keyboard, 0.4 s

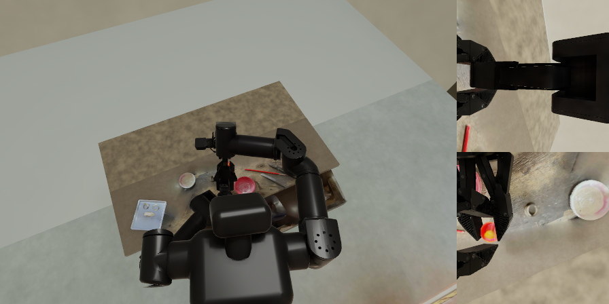R -23 1178 600, 0 100 0, 1 0 100, 45. L -20 1191 602, 2 42 91, 100 -1 -2, 34. Camera 1254, -1 87 49, 100 1 0

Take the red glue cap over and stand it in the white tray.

R> r36 w1 L> a6 r1 s4 x34
